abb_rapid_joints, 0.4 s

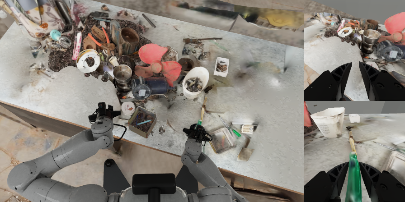R joints 80 53 -117 -119 58 17 -67, 413 -262 13, 75 -33 -57, -41 -91 0, 28. L joints 38 -22 -29 -133 -113 15 78, 462 235 191, 76 14 -64, 18 -98 0, 29. Camera 4 10 1219, 43 -1 -90, 0 -100 1
T_ROB_R: MoveAbsJ [79.6,52.7,-116.7,-119.0,58.0,17.2,-67.5], vmax, fine, tool0;
T_ROB_R: g_MoveTo 28.3;
T_ROB_L: MoveAbsJ [38.4,-22.3,-29.0,-133.1,-113.4,14.6,77.5], vmax, fine, tool0;
T_ROB_L: g_MoveTo 29.5;

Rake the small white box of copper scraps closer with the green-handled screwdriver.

T_ROB_R: MoveAbsJ [79.8,52.3,-115.2,-122.8,60.3,20.2,-70.3], vmax, fine, tool0;
T_ROB_R: g_MoveTo 0.0;
T_ROB_L: g_MoveTo 30.0;
